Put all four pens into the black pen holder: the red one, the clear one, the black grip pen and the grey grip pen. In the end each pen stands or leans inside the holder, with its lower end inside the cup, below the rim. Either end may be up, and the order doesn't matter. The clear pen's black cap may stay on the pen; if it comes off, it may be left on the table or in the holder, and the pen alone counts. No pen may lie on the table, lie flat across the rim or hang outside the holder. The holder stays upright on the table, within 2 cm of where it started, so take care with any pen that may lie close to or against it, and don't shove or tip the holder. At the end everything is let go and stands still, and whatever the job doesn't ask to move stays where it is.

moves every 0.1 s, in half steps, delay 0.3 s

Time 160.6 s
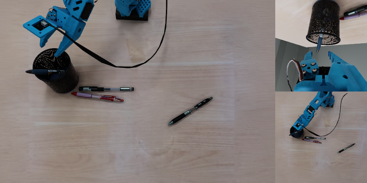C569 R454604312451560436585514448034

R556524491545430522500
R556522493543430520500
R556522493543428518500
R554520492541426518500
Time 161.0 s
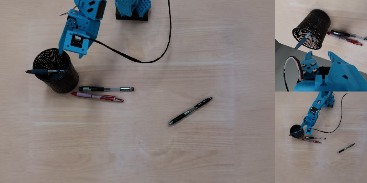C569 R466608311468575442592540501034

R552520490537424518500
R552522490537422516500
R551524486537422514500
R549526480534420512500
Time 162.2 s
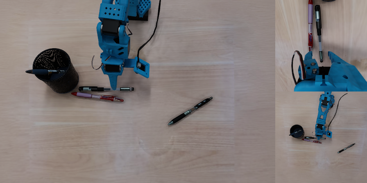C569 R488628304497598480507520598034

R506500498
R506500498
hold
hold
hold
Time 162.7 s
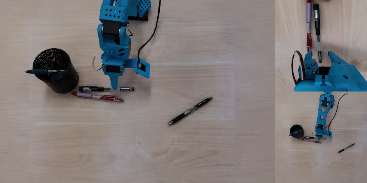C569 R489628304497598481506519598034

hold
R500512500
R500526500
R500534500
R500534500
R500524500
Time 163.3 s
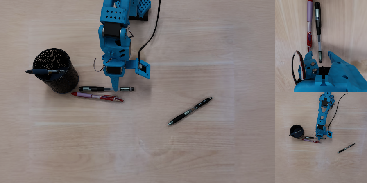C569 R489630304497598480505520598034

R500516502
R500508500
R500508504
R500506502
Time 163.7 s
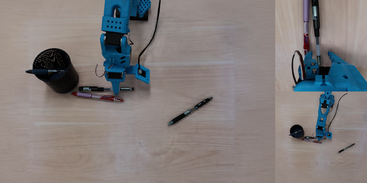C569 R489635303497598480505520598034

R500506504
R502508504
R500506504
R500506504
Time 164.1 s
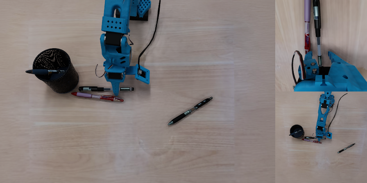C569 R489635303497598479505521598034

R500506502
R500504502502498500466
R500504502502498500466
R500506504504500500479
R500504504504500500491
R500504504502500500492
R500504504502500500492
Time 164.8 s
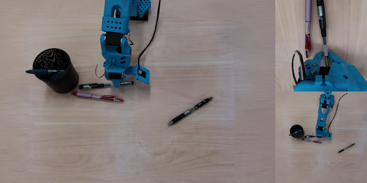C569 R489635303497598479504521598009

R504480496498502500492
R507456488496504500492
R507424470478526495492
R506394448456548492492
R495398444447558488492
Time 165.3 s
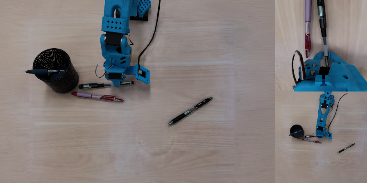C569 R489635303497598482504518598009

R482416449445564481492
R478424459447564478492
R473424467449562474492
R463412478447562474492
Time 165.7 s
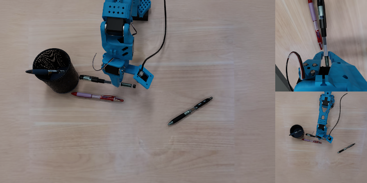C569 R490622297496594465540534585009

R455400488445560473492
R444386507441560475492
R433380525443560475492
R418388534443564477492
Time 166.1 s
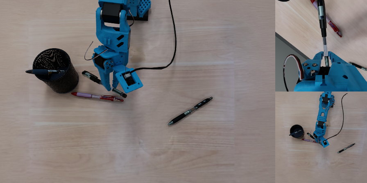C569 R485610291490580440578543545009

R408402540441564479492
R396426541445566481492
R390448545449566480492
R396464547455560482492
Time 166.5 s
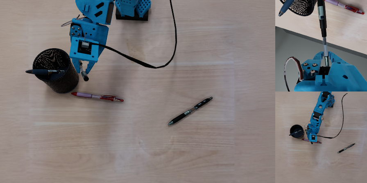C569 R468591296469557424594530484009

R406474548459552486492
R434480537470536493492
R461480526480522499492
R481476515486512501492
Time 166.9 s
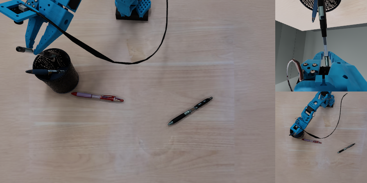C569 R447585304443540428580505440009

R494476510492506504492
R500476506492502504492
R500474506492502506492
R498474508492502506492
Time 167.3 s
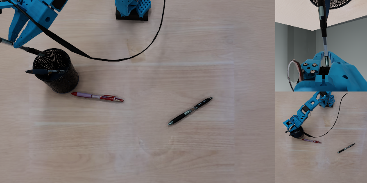C569 R442586306438539431574499433009

R498474508492504506492
R498482504494502504492
R500486502
R502490502
R500494502
hold
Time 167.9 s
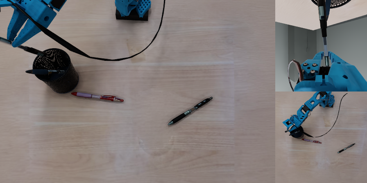C569 R442585307438538431574499432009

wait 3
R500512502
R500526504498502502492
R500556506
R502578508
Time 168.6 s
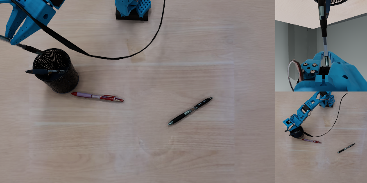C569 R442584307437536431574499432009

R506582510
R509578512
R509564514
R509556512504502496492
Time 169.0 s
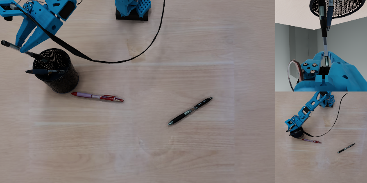C569 R442594308435532431573499431009

R506538508
R506530506504500496492
R504516504
R502512504
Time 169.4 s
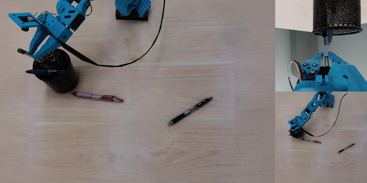C569 R443603310435531431572499431009

R502510502
R502510502
R502508502
R502508502
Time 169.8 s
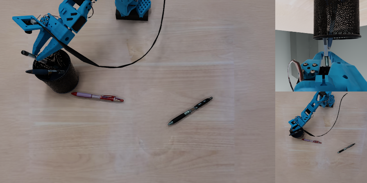C569 R443605311435532431572499431009

R502506500
R502506500
R500502500
hold
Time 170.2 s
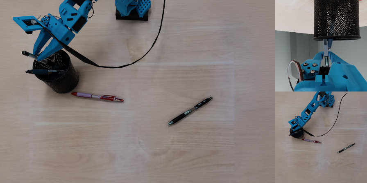C569 R443606311435533432572499431009

hold
hold
R502496502502500498522
R504492504504500498522
R512484505506496498517
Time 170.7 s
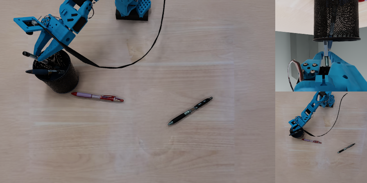C569 R443606311435533432572499431009

R520472505508494500500
R532470507518486505500
R542474510528480507500
R556486505541464514500
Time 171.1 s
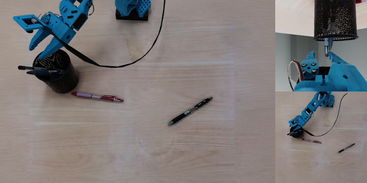C569 R445605312436537433572499431029

R566496499553450520500
R568510493555442521500
R565518487553438520500
R557516483551436520500
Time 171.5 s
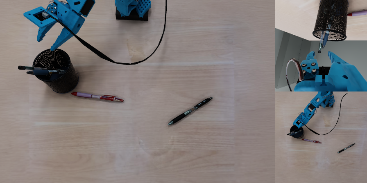C569 R453602315445552434583521448029

R553516480551432520500
R549516474549430520500
R546518468547428518500
R544520460543428518500
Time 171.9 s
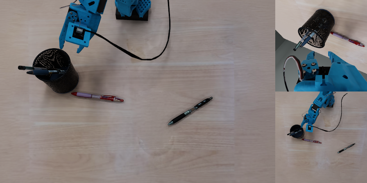C569 R465605313464571439589546501029

R544524456543426516500
R544538454543424514500
R546548454540424512500
R542564460534436510500
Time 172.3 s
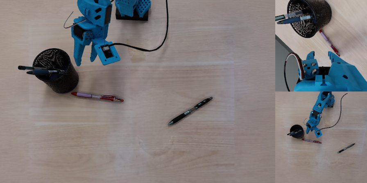C569 R474609306481586453565547560029

R534572463524448507500
R519562481516472503500
R510544492508492500500
R506520494
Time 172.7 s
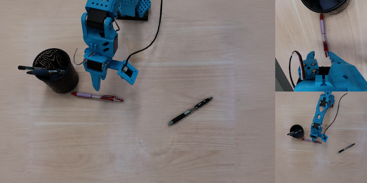C569 R481620297493595470523531592029

R506506496
R506498496
R506498496
R506500496
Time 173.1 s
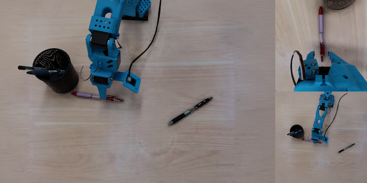C569 R482628296495597476517524595029

R506500498
hold
hold
hold
hold
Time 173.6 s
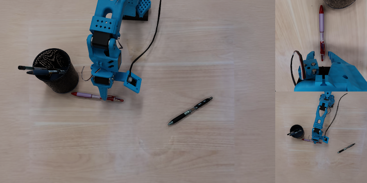C569 R483628296495597476516524596029

hold
R500512496
R498524494
R498532494500498500500
R498528490
R498522494
R498516496
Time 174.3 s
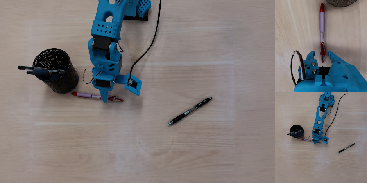C569 R483631295495597475515525596029

R498506498
hold
hold
hold
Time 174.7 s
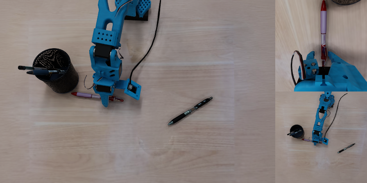C569 R483635294495597475515526596029

R500500500498500500471
R500502500498500500471
R500500500500500500483
R500502502502500500489
R500500502500500500489
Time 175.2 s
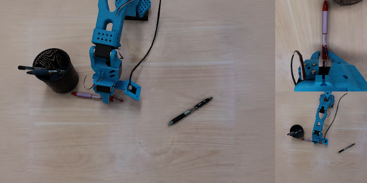C569 R483634293494596473514527595015

R500502502500500500489
R504482496500502498490
R506464490498504498490
R504424466478524495490
R496390448458542490490
R482382445445552487490
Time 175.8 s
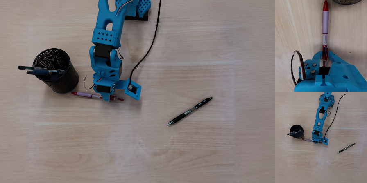C569 R483634293495597475514526596012

R472394453439560479490
R468398462437560475490
R469396471435556471490
R460394490437554467490
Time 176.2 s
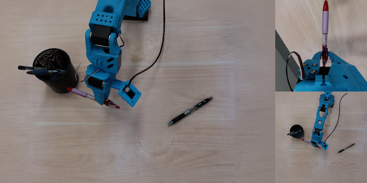C569 R482615284490587452545547576012

R454392504438552465490
R439392529438554465490
R426400551442554465490
R411440568450560462490
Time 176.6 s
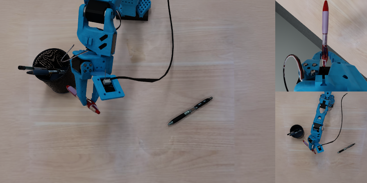C569 R476593278482561423579556525012

R402482580458562454490
R412516580468558456490
R429524575470550465490
R453522556481534475490
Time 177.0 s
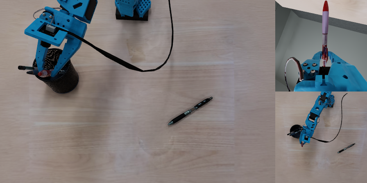C569 R461579288461537415591530471012

R470512537489522485490
R485502519490512494490
R492498510496506498490
R494494506
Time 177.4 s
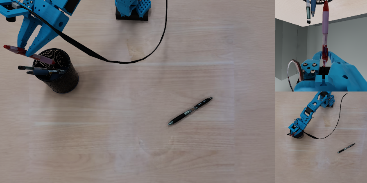C569 R449584301445535424582502442012

R494494506
R496496504
R496496504
R498496504
R498498502
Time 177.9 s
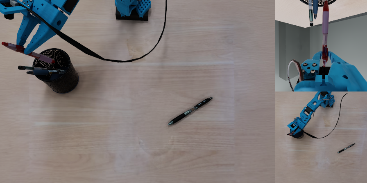C569 R448585302444535425580500440012

hold
hold
hold
R502516498
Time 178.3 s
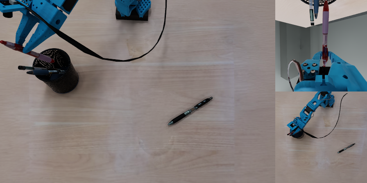C569 R448584302443535425580499439012

R506532496500498500490
R508558496
R512572497500496500490
R514576501
R514572503
R514562505
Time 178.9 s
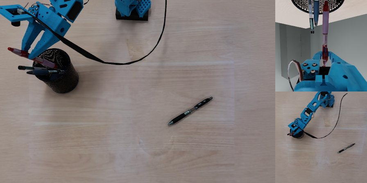C569 R448591302443532425579499439012

R516550505504496498490
R512532503
R510522500
R508512498
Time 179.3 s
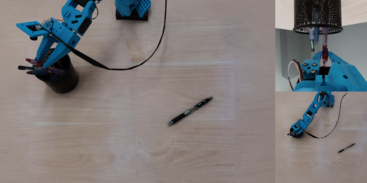C569 R449603304442531424579499439012

R508508496
R506506496
R506506496
R506506496
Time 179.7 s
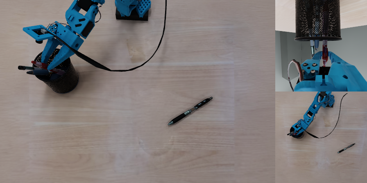C569 R450606305443532424579499439012

R506504496
R504504496
R504504498
hold
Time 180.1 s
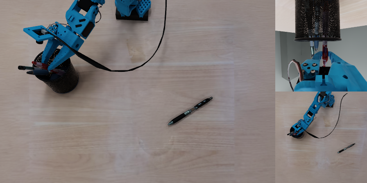C569 R450606305443532424580499440012

hold
hold
hold
R502494502502500500518
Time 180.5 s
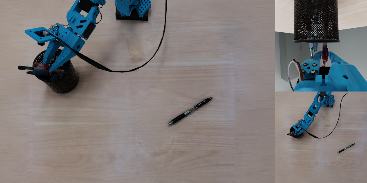C569 R450607304444532424580499440012

R504492502504498498518
R508480500506496500514
R510464498506494506500
R523452489511484513500
R533448477519476517500
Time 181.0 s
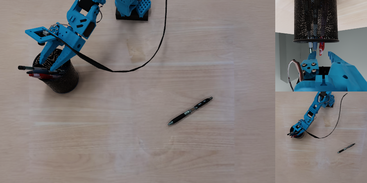C569 R451607305445536425581499441028

R550444460527460529500
R565446445532448538500
R575452439530442541500
R577460439528440543500
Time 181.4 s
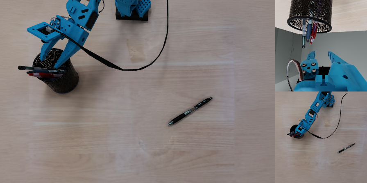C569 R457599301453541422588514454028

R583478444528440543500
R587482446524440545500
R590494456524440545500
R594500462522438545500
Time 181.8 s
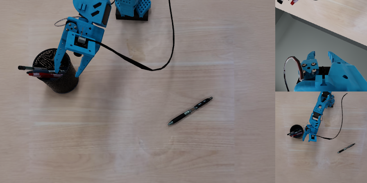C569 R472588289473546416587549499028

R597510474520438545500
R599518482518438543500
R600528493518436543500
R600534501516436545500
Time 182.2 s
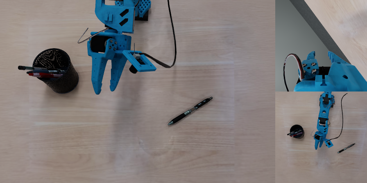C569 R491587280493555417555572543028

R598546512516434543500
R593554520516434543500
R587572532520434541500
R582586542522434541500
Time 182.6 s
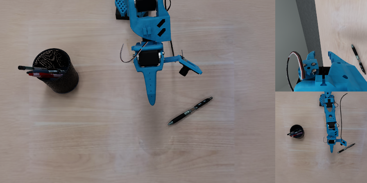C569 R512593279511565425503575566028

R576592550520432541500
R572596553518432539500
R557588533511450527500
R544578510505468516500
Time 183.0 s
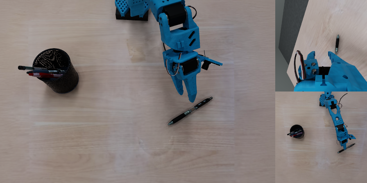C569 R530607286521579443448559562028

R522554499504484508500
R510528492
R504508492
R500504496
